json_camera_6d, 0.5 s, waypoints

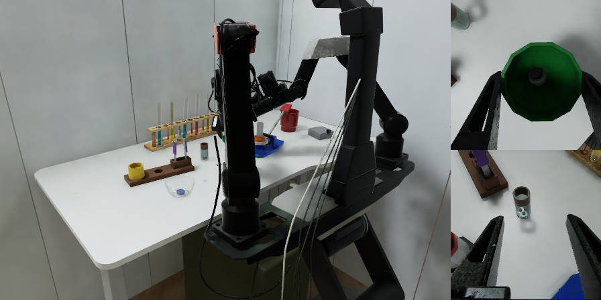R 19 -103 1178, -91 41 11, -7 -39 92, 51. L 20 -40 1073, 9 53 84, 98 8 -16, 60. Camera 501, 0 -92 -39
{"right": {"position": [0.019, -0.103, 1.178], "rotation": [-0.420, -0.825, -0.379, -0.068, -0.388, 0.919], "gripper": 0.051}, "left": {"position": [0.020, -0.040, 1.073], "rotation": [0.152, -0.844, 0.514, 0.984, 0.081, -0.157], "gripper": 0.060}}

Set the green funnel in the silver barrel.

{"right": {"position": [0.003, -0.087, 1.178], "rotation": [-0.421, -0.824, -0.379, -0.066, -0.388, 0.919], "gripper": 0.052}, "left": {"position": [0.020, -0.040, 1.074], "rotation": [0.152, -0.844, 0.514, 0.984, 0.081, -0.157], "gripper": 0.078}}
